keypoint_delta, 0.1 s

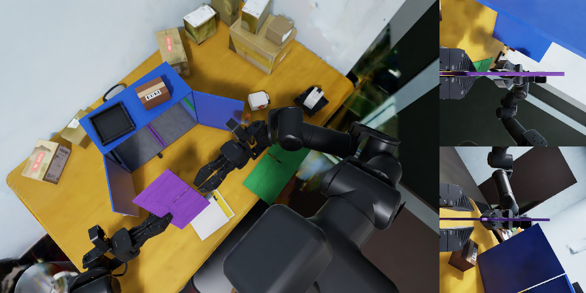R -60 852 145, -74 17 -65, -51 49 71, 25. L -164 876 53, 82 3 57, 51 -50 -70, 5. Camera 1028, 0 95 31, 100 0 0

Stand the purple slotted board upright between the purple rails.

R484505488499500502503496495 L500500500497503504503498496
